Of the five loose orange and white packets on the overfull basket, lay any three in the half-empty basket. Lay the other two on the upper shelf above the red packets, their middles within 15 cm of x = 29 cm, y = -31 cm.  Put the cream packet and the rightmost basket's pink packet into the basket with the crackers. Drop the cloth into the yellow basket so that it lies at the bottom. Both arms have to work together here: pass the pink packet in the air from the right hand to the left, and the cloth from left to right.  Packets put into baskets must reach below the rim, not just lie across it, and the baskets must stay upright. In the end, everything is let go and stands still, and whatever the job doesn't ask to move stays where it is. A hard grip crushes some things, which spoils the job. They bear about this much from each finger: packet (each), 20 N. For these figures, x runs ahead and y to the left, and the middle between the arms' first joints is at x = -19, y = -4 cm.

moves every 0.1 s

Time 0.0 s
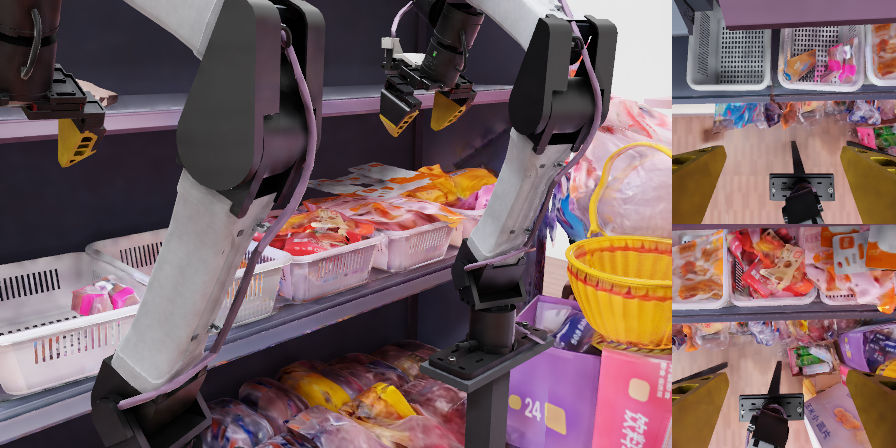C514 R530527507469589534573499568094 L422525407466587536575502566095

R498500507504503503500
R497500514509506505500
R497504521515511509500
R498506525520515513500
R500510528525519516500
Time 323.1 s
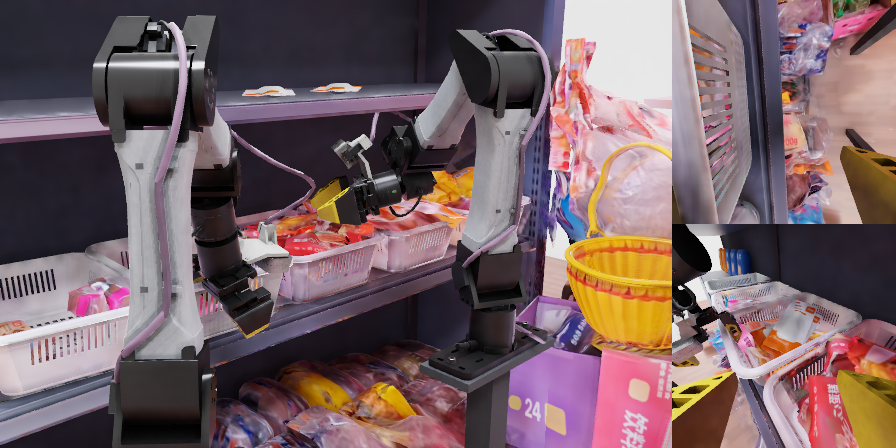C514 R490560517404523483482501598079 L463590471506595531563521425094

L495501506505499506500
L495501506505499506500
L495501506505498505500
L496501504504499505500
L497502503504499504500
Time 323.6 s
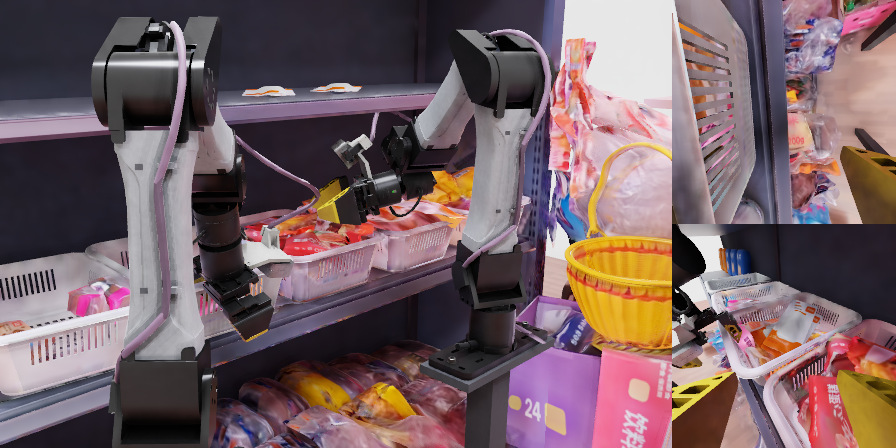C514 R490560517404523483482501598079 L462591471501594535562527426094

L497502503503499503500
L498501502
L498501502
L498500502
L498500501
L498500502
L499500502
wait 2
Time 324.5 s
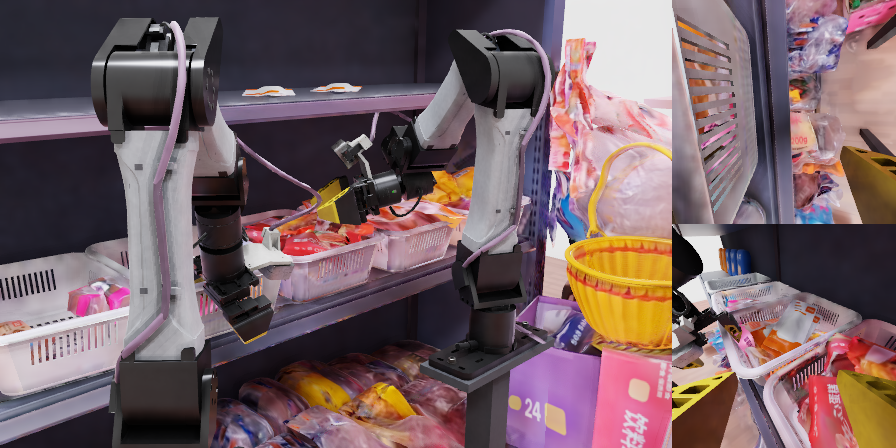C514 R490560517404523483482501598079 L462591471499593536561529427094

L500500499498500498500
L502499496496500497500
L502498495495500495500
L503496494493501494500
L505494495493501493500
L506494495492501492500
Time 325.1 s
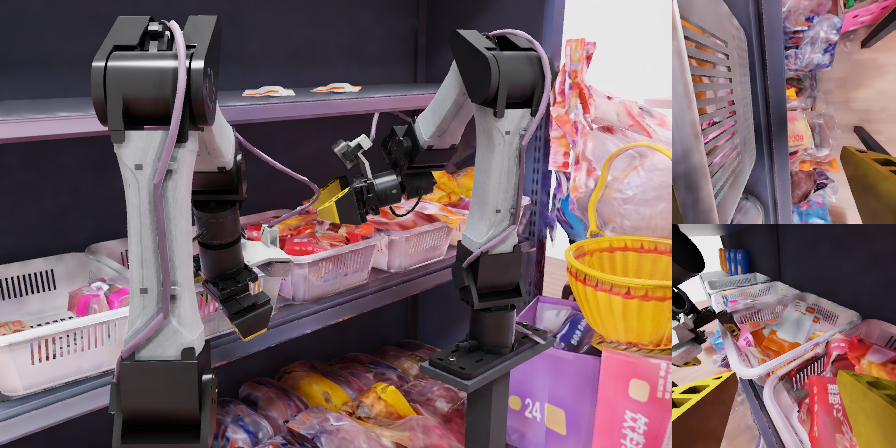C514 R490560517404523483482501598079 L462590470501595533562525426094

L506495495493501492500
L507494496493501492500
L507494496494501492500
L508494496494501492500
L508494497495501492500
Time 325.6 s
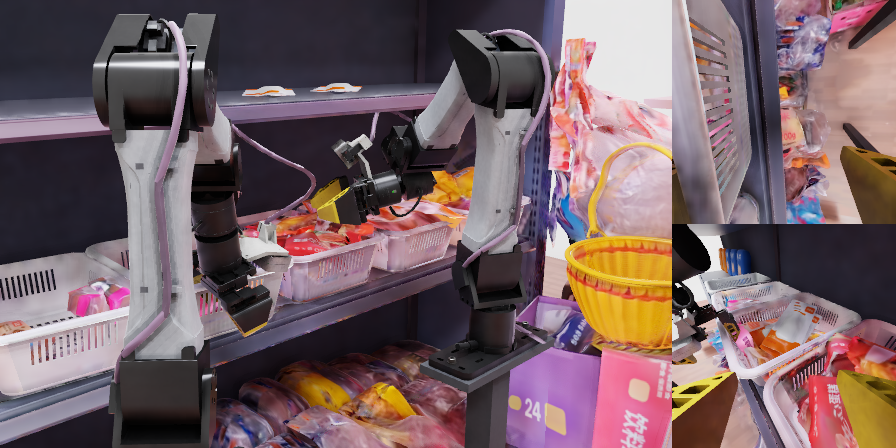C514 R490560517404523483482501598079 L462589469505596527563518425094

L508493499496501493500
L508494501497501494500
L507494501498501494500
L507495502498501495500
L507495502499501495500
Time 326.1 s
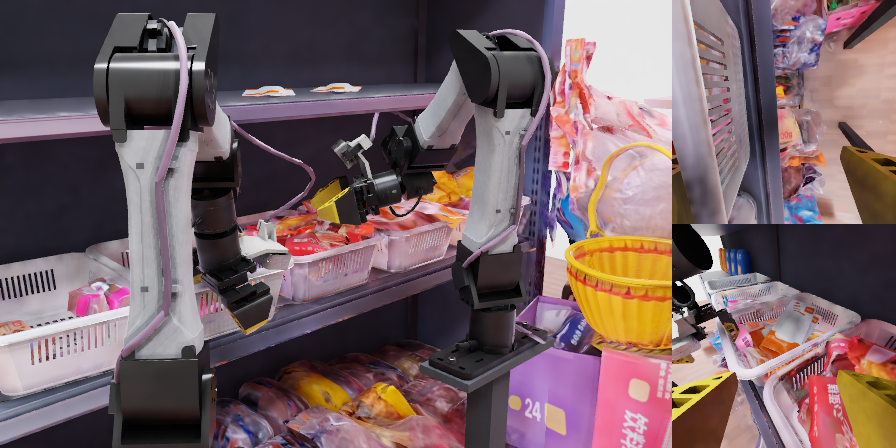C514 R490560517404523483482501598079 L462589469506597525564515424094

L507495502499501495500
L505495502499501495500
L505496502500501495500
L505497502500501497500
L504499501
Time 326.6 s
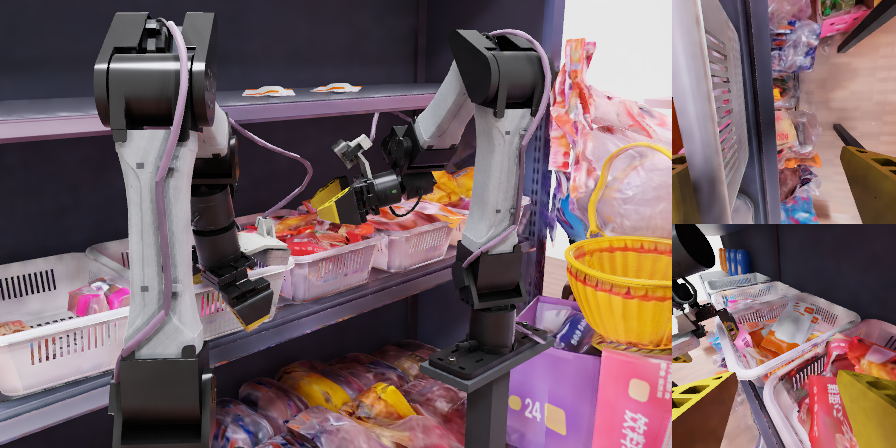C514 R490560517404523483482501598079 L463588468510597523564512424094

L502499502
L501500501
L501500501
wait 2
L497500504501502504500
L493500507500504508500
L493500509499506514500
L492501511497506519500
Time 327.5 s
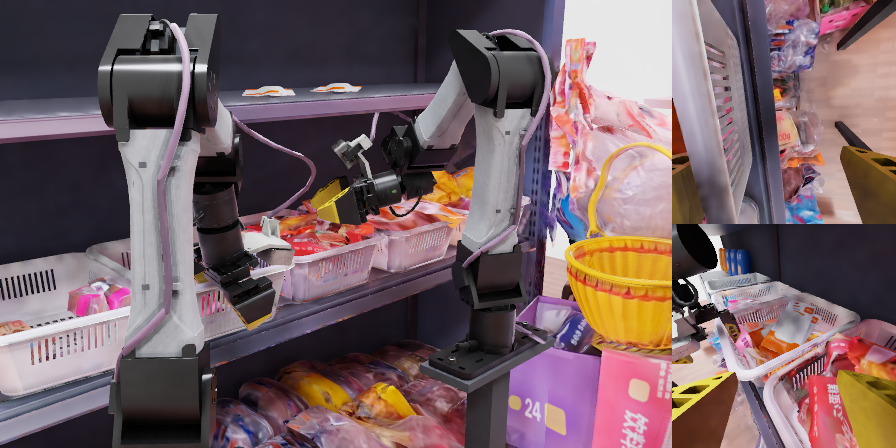C514 R490560517404523483482501598079 L464588470508597522561513421094

L493501511495506523500
L493502511494506524500
L493502509494505524500
L492501507495504522500
L491500505496503519500
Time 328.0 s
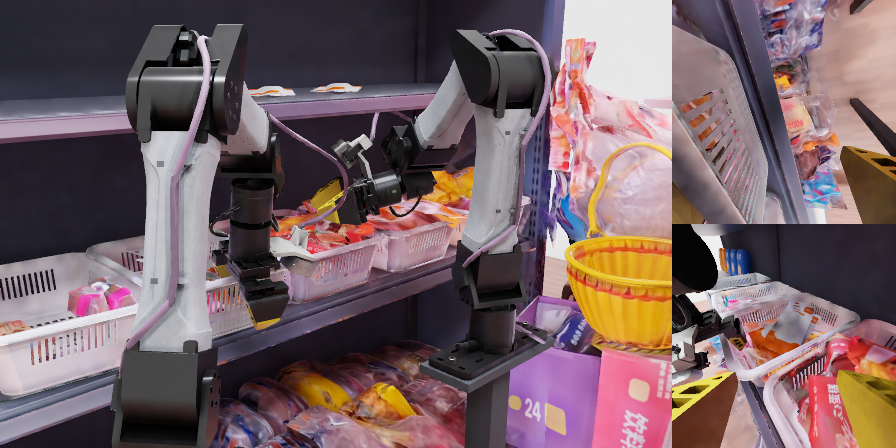C514 R490560517404523483482501598079 L467589475490598515549518415094

L489499503497502515500
L490499503499501512500
L491499504499501510500
L495499506500501509500
L496499508500502509500
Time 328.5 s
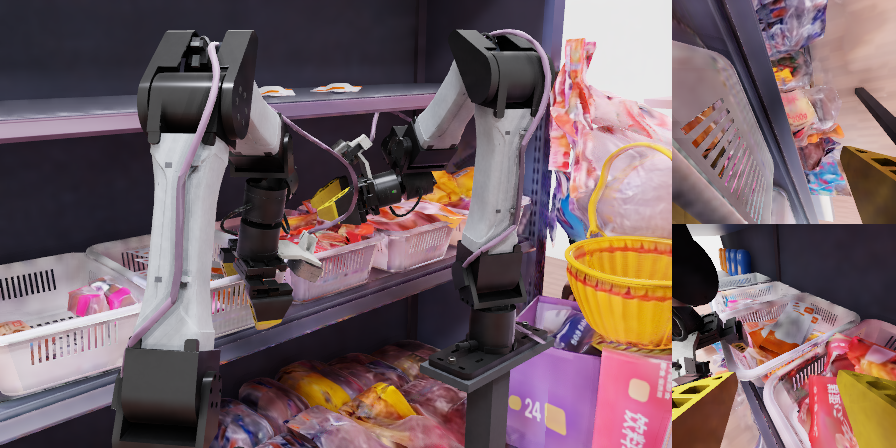C514 R490560517404523483482501598079 L468589477483598513545519413094

L495499506501501508500
L493498504501500507500
L491498502501500507500
L491498502501500506500
L491498503501500506500
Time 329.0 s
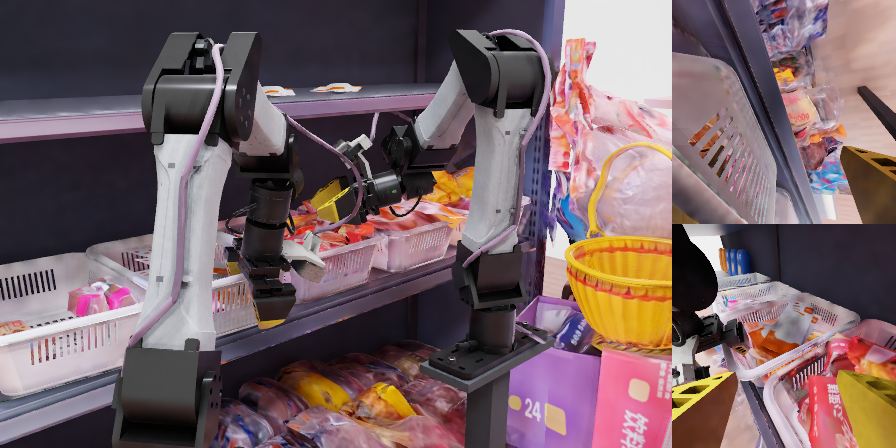C514 R490560517404523483482501598079 L469589477482597513544520412094

L491498503501500506500
L492499502501500505500
L494499501501500504500
L497500501
hold
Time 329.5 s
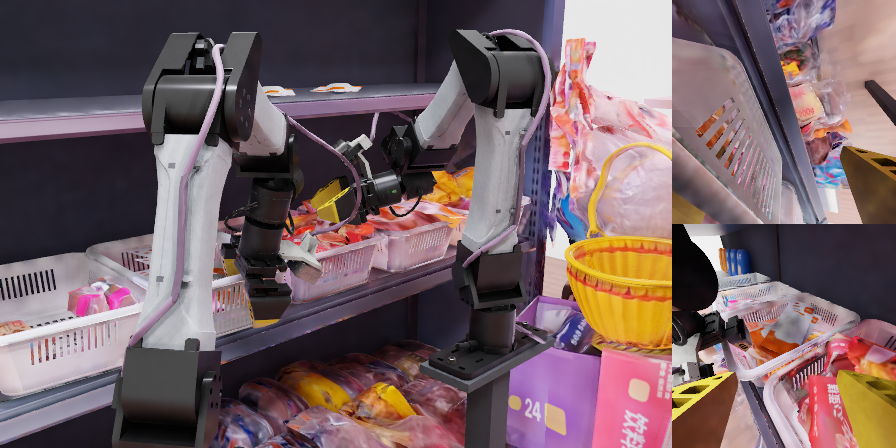C514 R490560517404523483482501598079 L467589478477596514543523413094

hold
hold
L501501499
L501501499
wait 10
L500502499
L500503499
L500504500
L501504501
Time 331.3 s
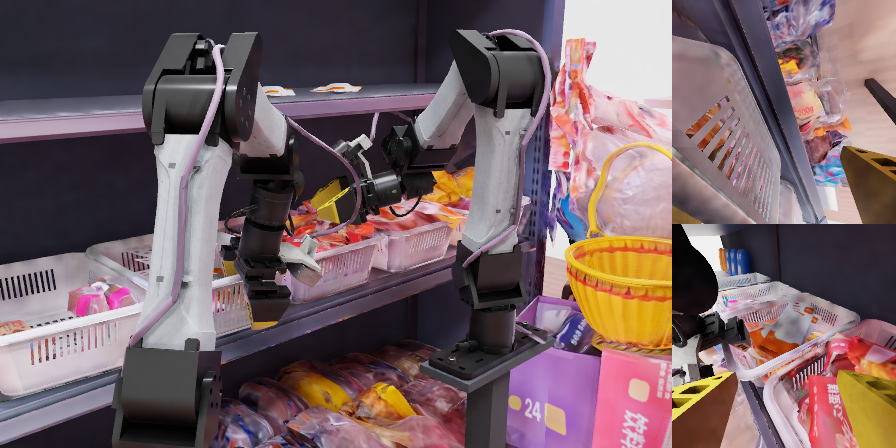C514 R490560517404523483482501598079 L466589477476596513543522412094

L501504502
L501504502
L501504502
L501504501
L501503502
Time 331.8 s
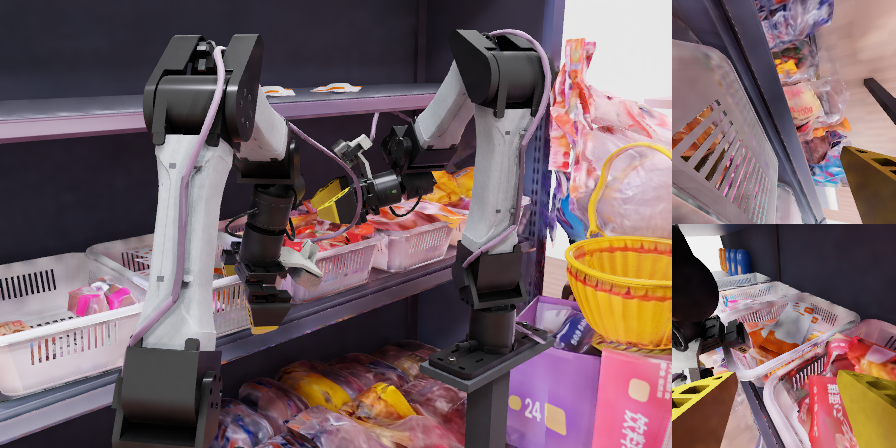C514 R490560517404523483482501598079 L467591477476596512542522412094

L501502503
L500500503
L500500503
L500500503
L500500503
L500500502
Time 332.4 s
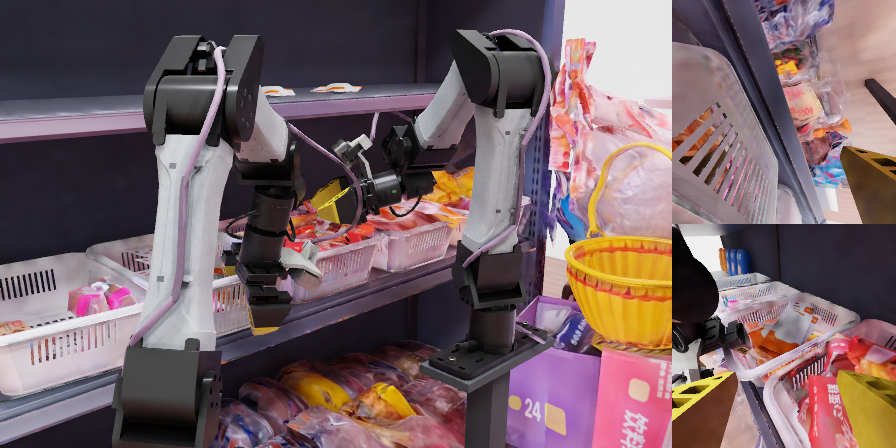C514 R490560517404523483482501598079 L467591477476596513542522412094

hold
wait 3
L499500500
L498501499
L498501499
L497501499
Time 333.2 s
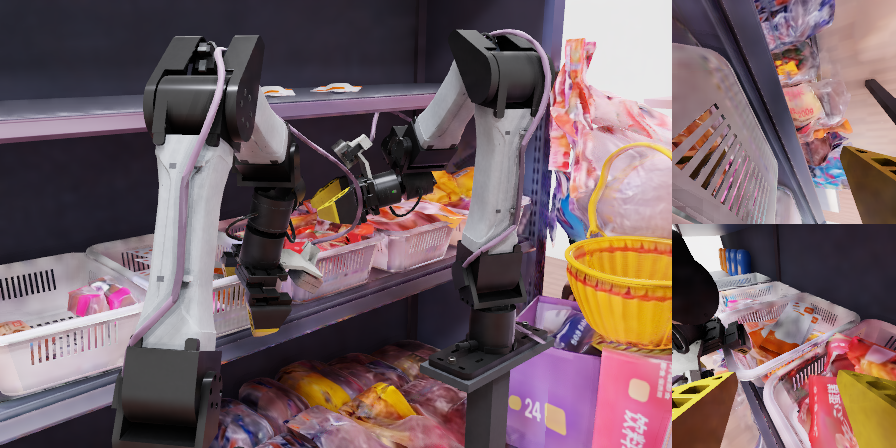C514 R490560517404523483482501598079 L467592477476596513542523412094

L497500499
L496500499
L496499499
L495498498
L495497497
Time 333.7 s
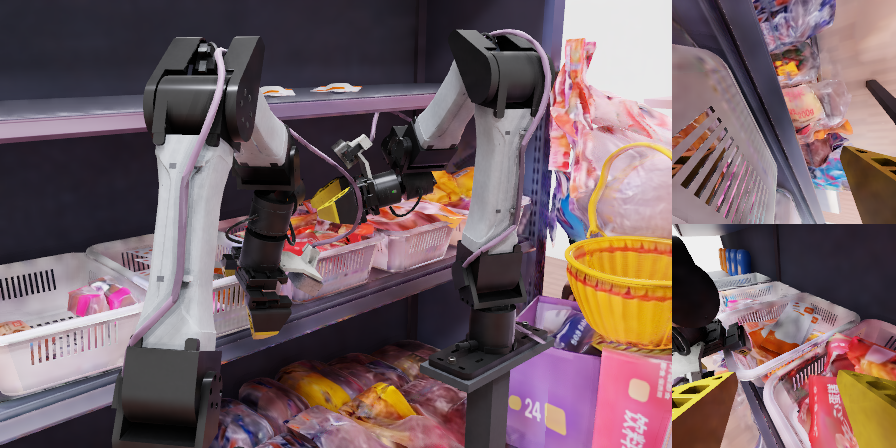C514 R490560517404523483482501598079 L467593477476596514542523412094

L495496496
L496496496
L496495496
L496495496
L496495496
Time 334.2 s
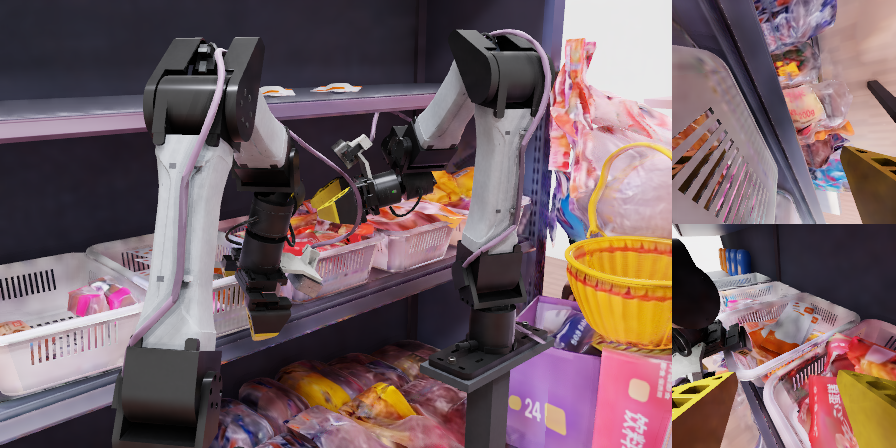C514 R490560517404523483482501598079 L467593477476596515542524412094

L497494496
L497495497
L498495497
L498496498
L498497499
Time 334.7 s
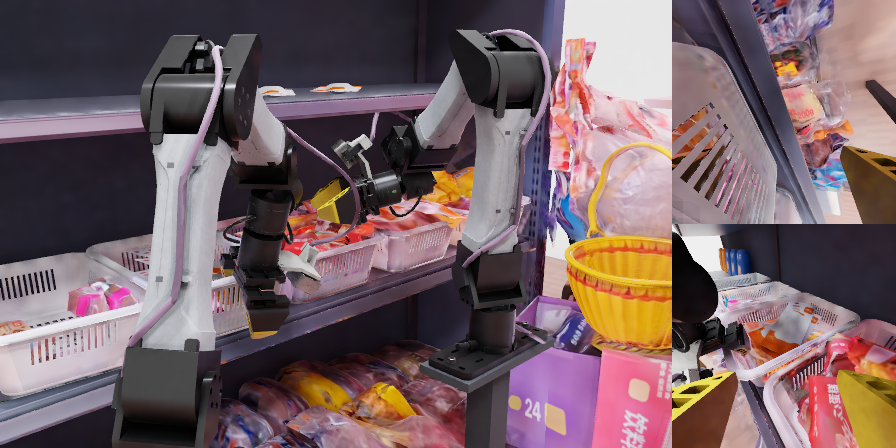C514 R490560517404523483482501598079 L466592476477596514542523412094

L498498500
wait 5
L499499502
L498499502
L497499503
L497499503
L497499504
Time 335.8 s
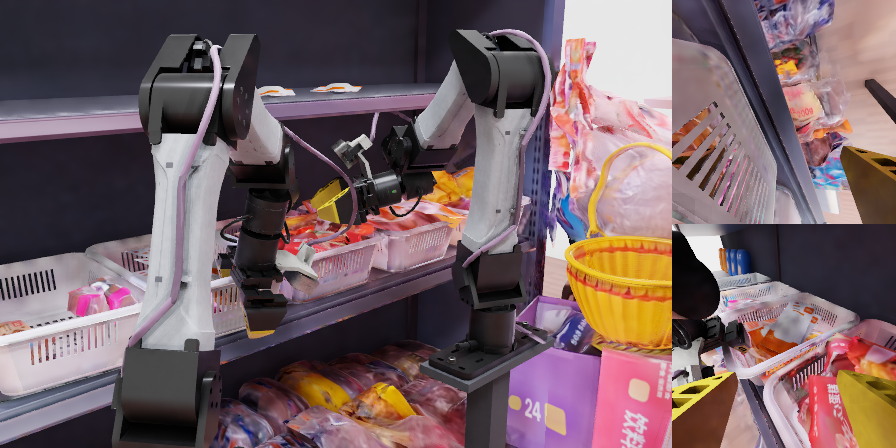C514 R490560517404523483482501598079 L465592476477596514542522412094

L497499504
L497498505
L497498506
L497498506
L497499506
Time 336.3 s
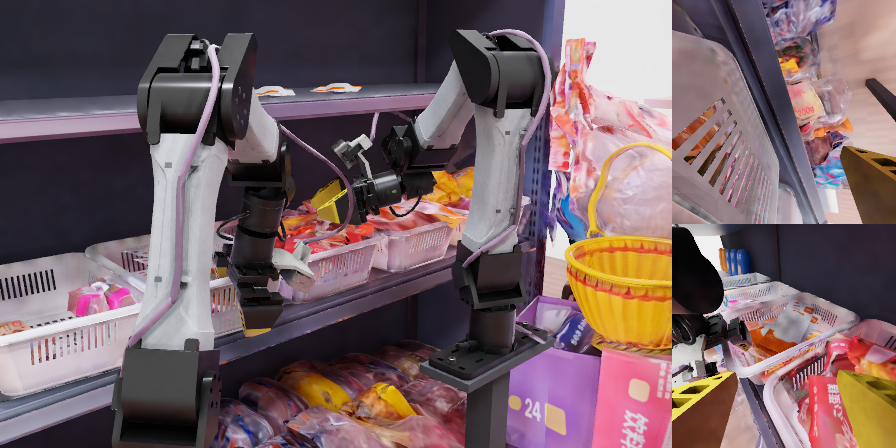C514 R490560517404523483482501598079 L464591476477596513543523412094

L499500506
L500501505
L500501505
L501501504
L501501505
L501502504
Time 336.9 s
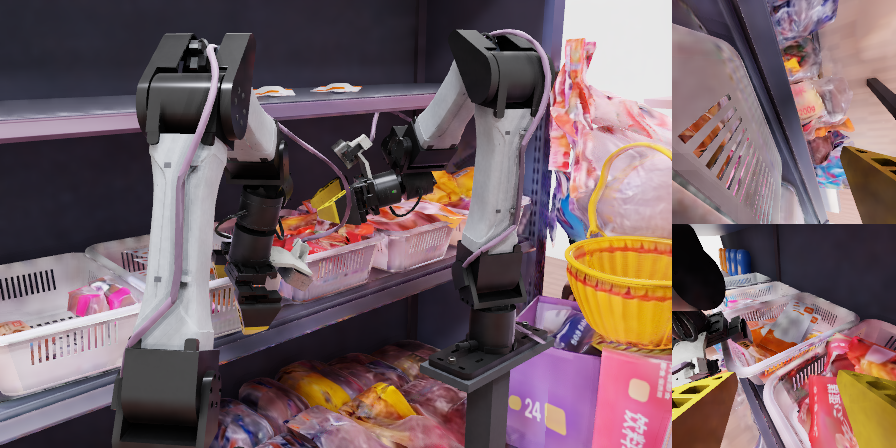C514 R490560517404523483482501598080 L463591477477596514543523413094

L502502504
L502504502
L503504502
L502504501
L502502501
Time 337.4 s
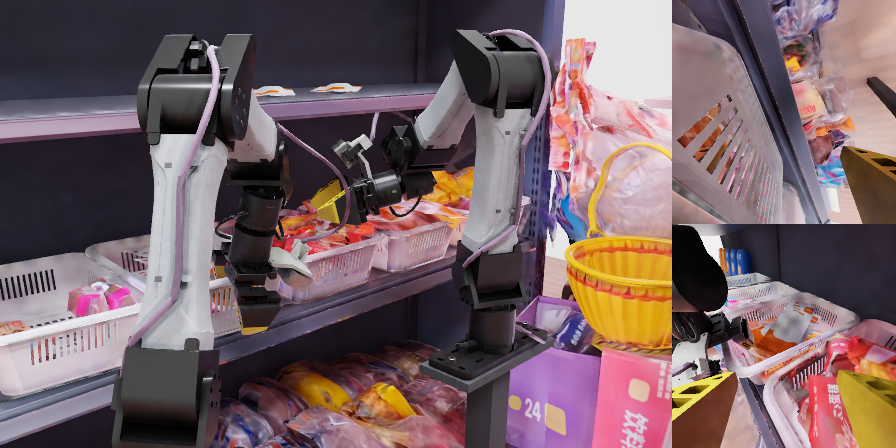C514 R490560517404523483482501598080 L463591477476596513542523412094

L502501501
L502501501
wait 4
L501498504504499496500
L502495507508498493500
L502491508512497490500
L500486506514495488500
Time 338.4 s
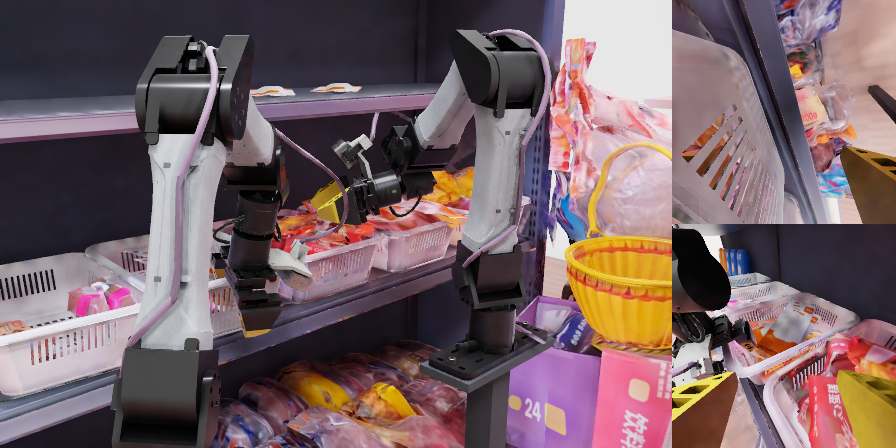C514 R490560517404523483482501598080 L463593479481597518544525414094

L498480507517494487495
L497477510519494486495
L496480508519494487492
L496482508518494487492
L498485505515495490492
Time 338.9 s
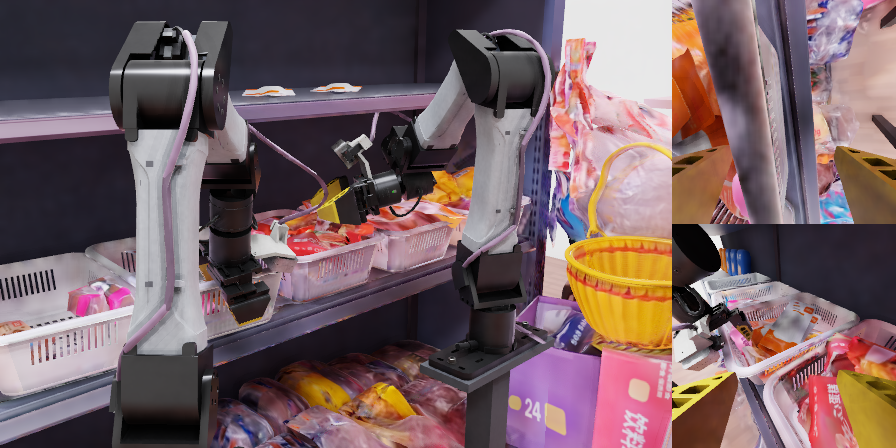C514 R490560517404523483482501598080 L460589479491594533555532423083

L499487503512496492492
L499489502509497494492
L500490501507498496492
L501490502506499497492
L502491501505499497492
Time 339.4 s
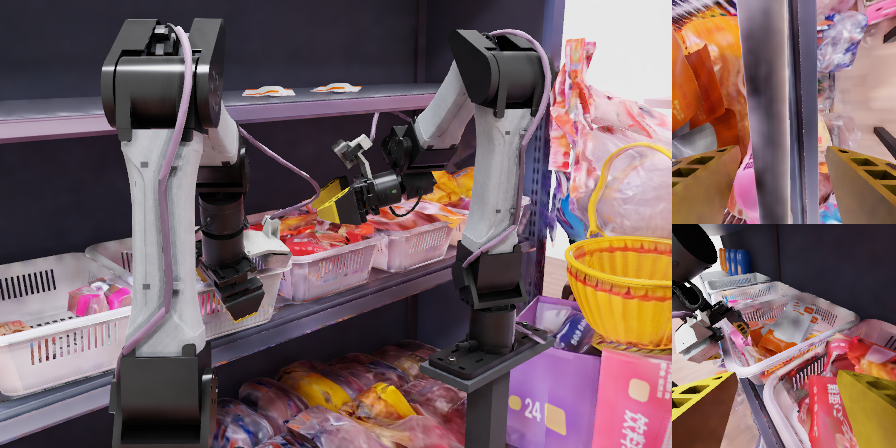C514 R490560517404523483482501598080 L459588480494592538558534426069

L502491501504499498492
L502491501504499498492
L501491500504499498492
L501492500504500498492
L501495501502500499492
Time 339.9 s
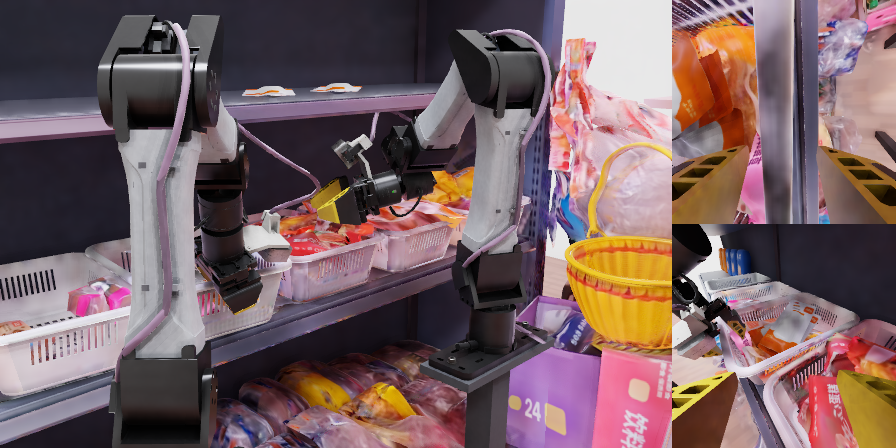C514 R490560517404523483482501598080 L460586480495591541559536428054

L500498501501500499492
L500501501500500500492
L500501500500500500492
L500501500500500500492
L500501500500500500492
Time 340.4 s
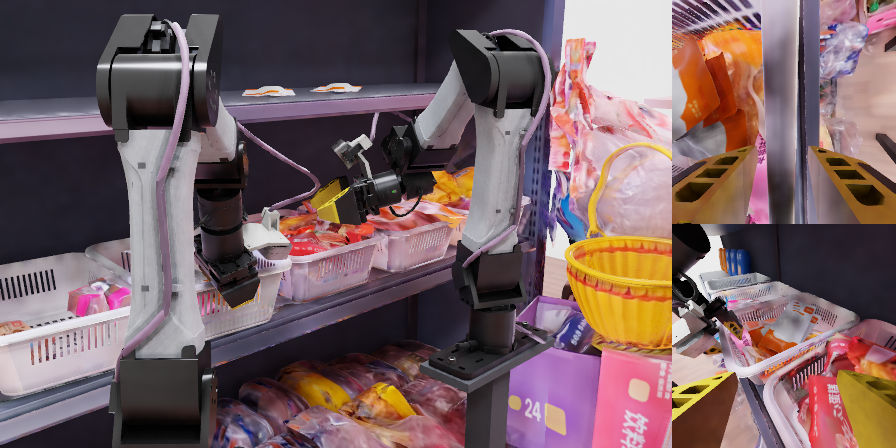C514 R490560517404523483482501598080 L460585480496591542559536428040

L500501500499500500492
L500501499499500500492
L500501499499500500492
L500501499499500500492
L500501499499500500492
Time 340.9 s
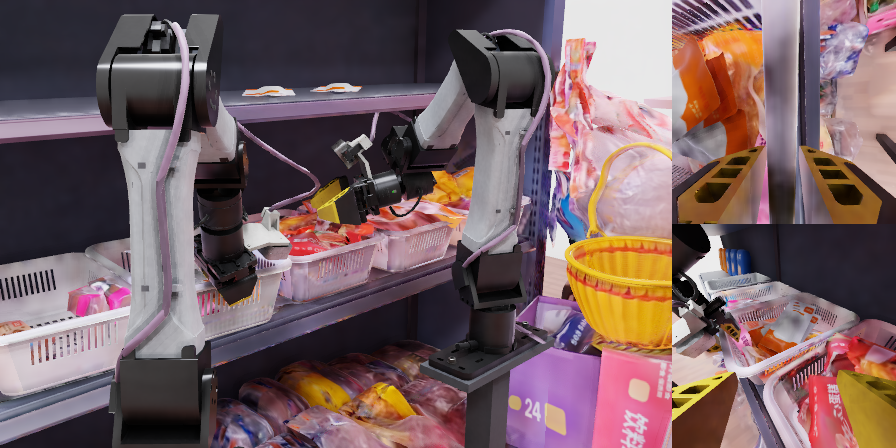C514 R490560517404523483482501598080 L460585480496591542559536428025

L500501499499500500492
L500501499499500500492
L500501499499500500492
L500501499499500500492
L500501499499500500494
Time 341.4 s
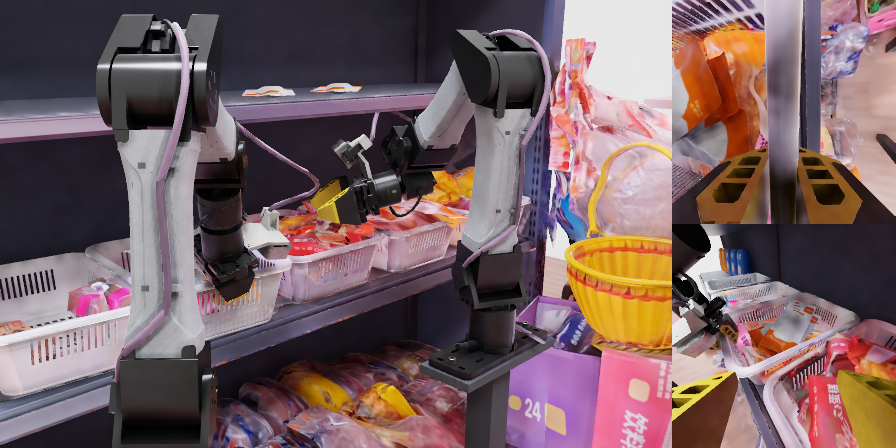C514 R490560517404523483482501598080 L460585480496590542559536428014

hold
hold
hold
L500501499499500500506
hold
hold
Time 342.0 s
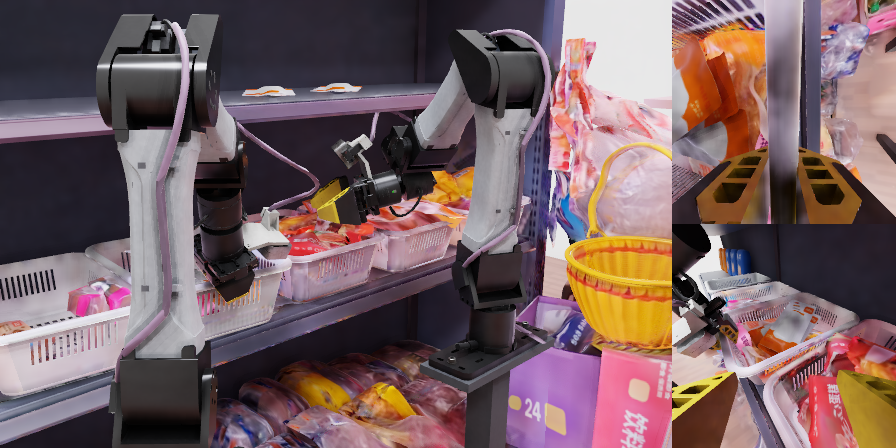C514 R490560517404523483482501598080 L460585480496591542559536428014

hold
L500501501
L500501504499498500500
L501502507
L501502510500497500500
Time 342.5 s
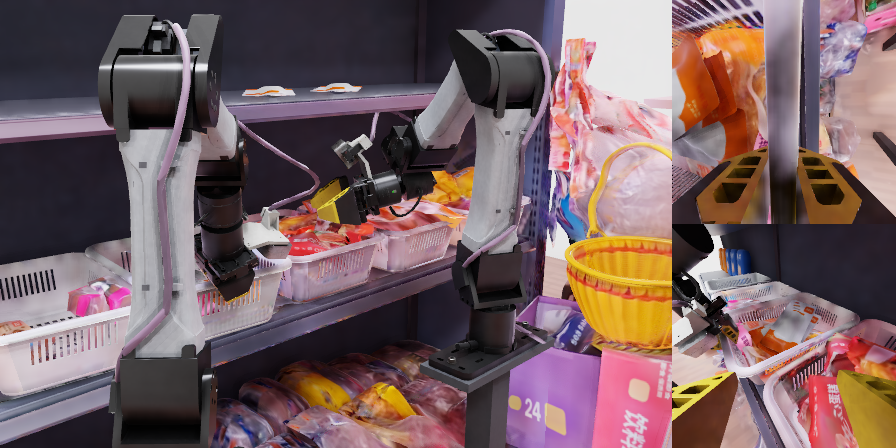C514 R490560517404523483482501598080 L460585481496592540560534428014

L500501512501496501500
L500501514502496501500
L499501512503496501500
L499501513503496501500
L500501514503496502500
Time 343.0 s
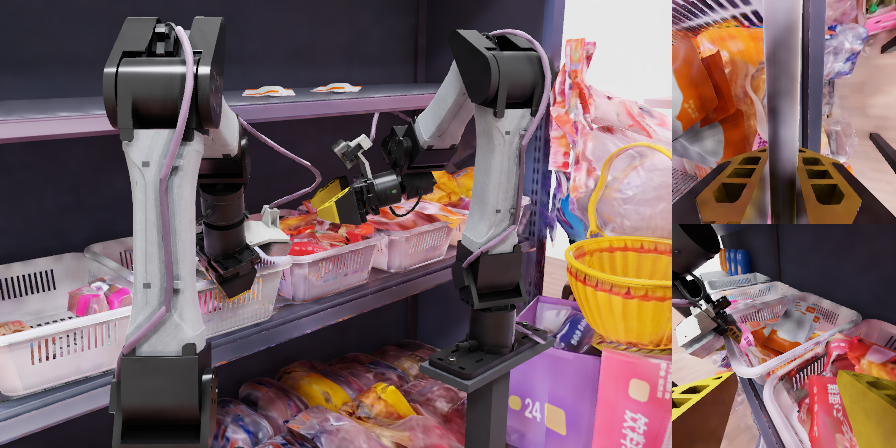C514 R490560517404523483482501598080 L460585483496592539562533429014

L499501514503496502500
L500501514503497502500
L500501515504498502500
L499501513504498502500
L499501512504499502500
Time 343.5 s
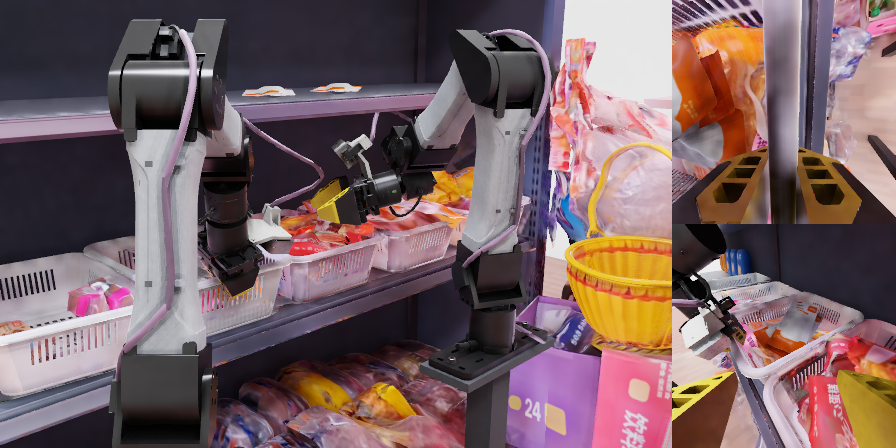C514 R490560517404523483482501598080 L460585485495592538564532430014

L499501510504499502500
L499501510504499502500
L499501510504499502500
L499501510504499502500
L499501510504499502500
L499501509503499502500
L499501508503500502500
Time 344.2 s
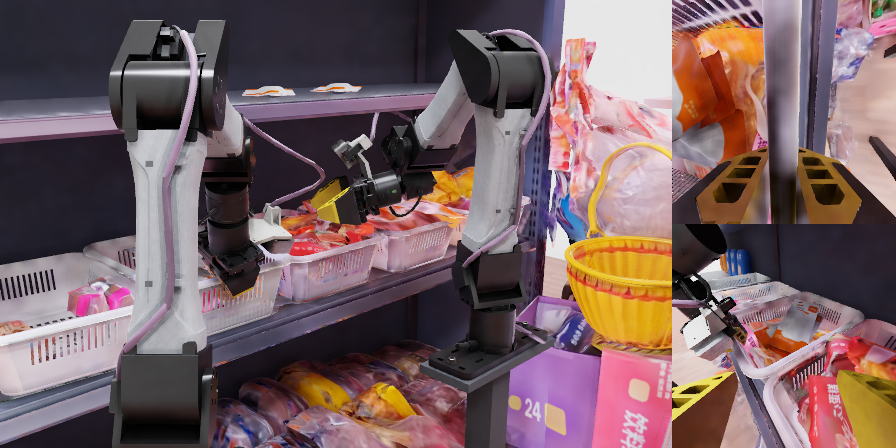C514 R490560517404523483482501598080 L460585486494592539564533431014

L498501507503500502500
L498501505
L498501504
L499501503
L499501502
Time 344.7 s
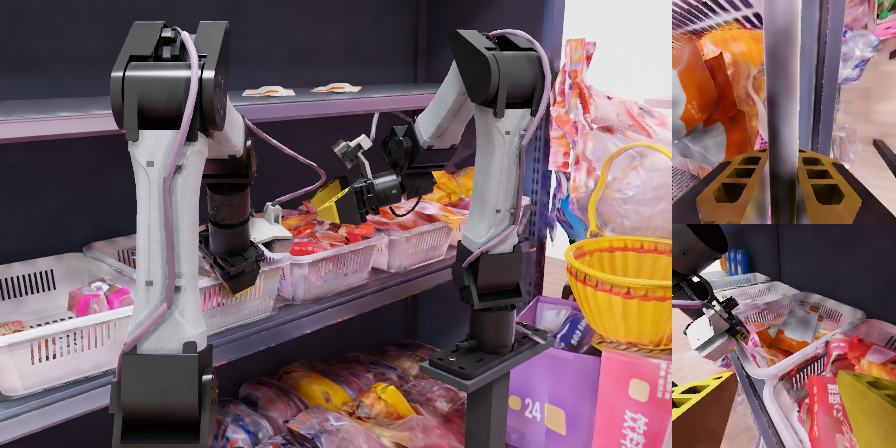C514 R490560517404523483482501598080 L460585487493591541564535432014

hold
hold
L499502498
L500502498
L500501497
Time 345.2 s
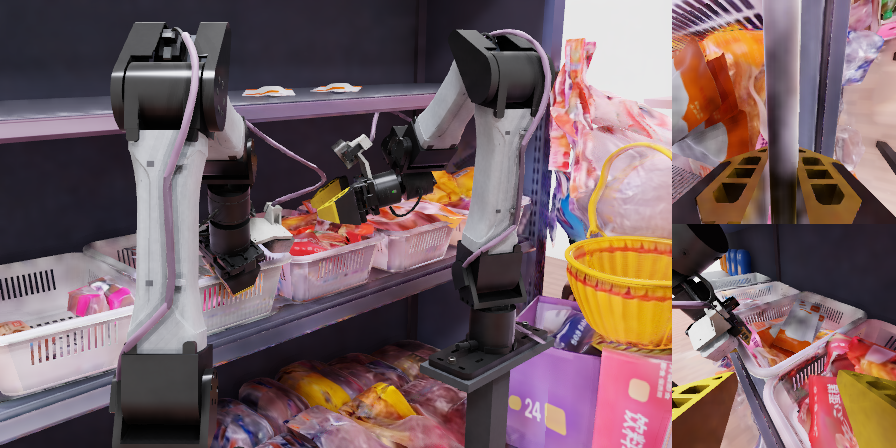C514 R490560517404523483482501598080 L460585488493590542564537433014

L500502497
L500501497
L500501496498500500540
L500501495498500500540
L501501494498500499540
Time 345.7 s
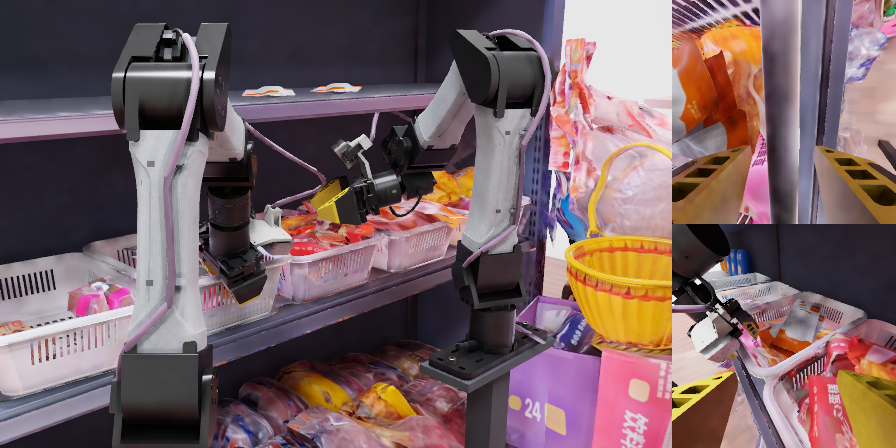C514 R490560517404523483482501598080 L460586488492590542564537432056

L502499495499501498540
L502497496499501498534
L502496497500500498515
L502495497
L501495497
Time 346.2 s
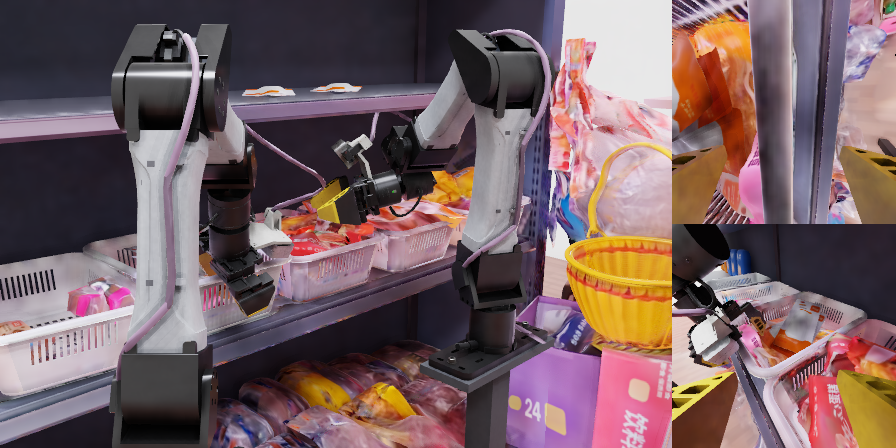C514 R490560517404523483482501598080 L460587488492591541563537432093

L501495497
L501495497
L497497492498497498500
L492498488497494497500
L487499484496492497500
L482501482495490497500
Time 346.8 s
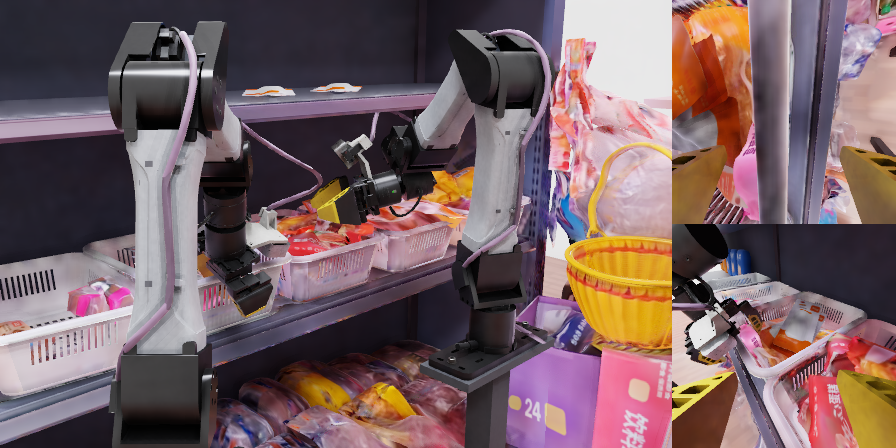C514 R490560517404523483482501598080 L458587484492592539567534434093

L486501486496492498500
L488502487497492497500
L490502488497492497500
L491502489497493497500
L492503492498493497500
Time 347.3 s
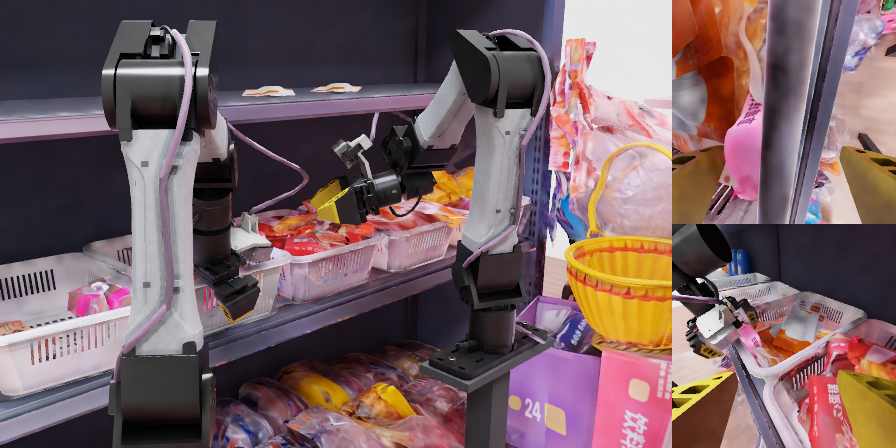C514 R490560517404523483482501598080 L453588480491594534574529439093

L495505494498493497500
L496506495498494497500
L497505498499495498500
L498507499499497499500
L499509498
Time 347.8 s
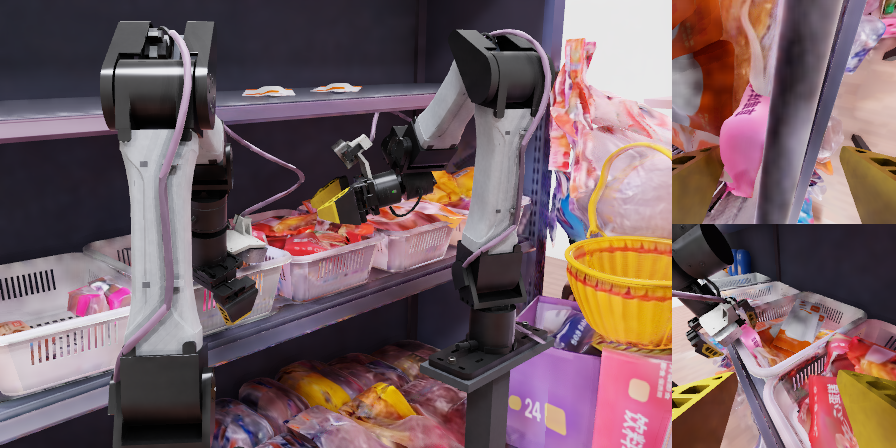C514 R490560517404523483482501598080 L452589479491594532578527443093

L499510498
L499509499
L499506501
L499505502
L499505502
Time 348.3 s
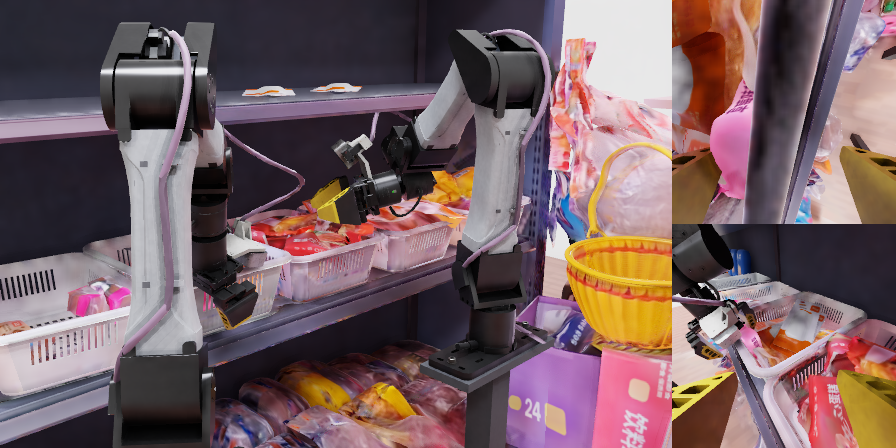C514 R490560517404523483482501598080 L452590478491594532578526443093

L499505501
L499505502
L499505501
L499504501
L499505500
L499504500
